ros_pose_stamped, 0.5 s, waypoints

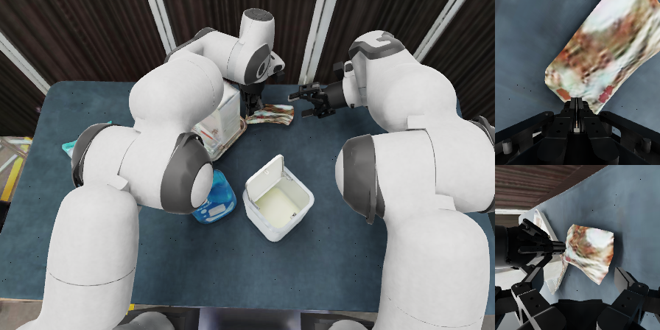R 661 -128 80, 6 82 -56, -5 -56 -83, 85. L 670 19 37, -18 6 -98, -82 -56 11, 1. Camera 121 -3 892, 39 2 -92, 4 -100 -1
right_pose: {position: {x: 0.6611, y: -0.1280, z: 0.0802}, orientation: {x: -0.883, y: 0.037, z: -0.013, w: 0.467}}
right_gripper: {position: 0.0850}
left_pose: {position: {x: 0.6698, y: 0.0188, z: 0.0372}, orientation: {x: 0.877, y: -0.471, z: -0.092, w: 0.014}}
left_gripper: {position: 0.0013}

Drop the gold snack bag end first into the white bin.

right_pose: {position: {x: 0.6759, y: -0.1059, z: 0.0462}, orientation: {x: -0.883, y: 0.036, z: -0.018, w: 0.467}}
left_pose: {position: {x: 0.6796, y: 0.0179, z: 0.0190}, orientation: {x: 0.878, y: -0.470, z: -0.087, w: 0.002}}
left_gripper: {position: 0.0003}
